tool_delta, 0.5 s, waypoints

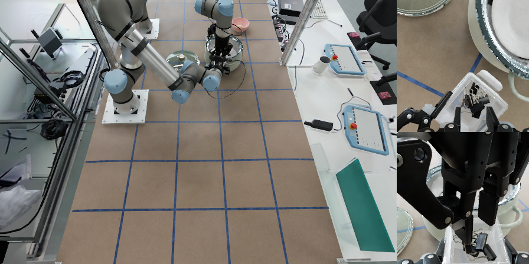R 117 866 925, 20 46 87, 98 0 -22, 64. L 121 835 936, 0 100 0, 89 0 46, 33. Camera 1015, 0 88 48, 100 0 0

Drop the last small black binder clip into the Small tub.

R500500500500500500460 L520533500499500504499
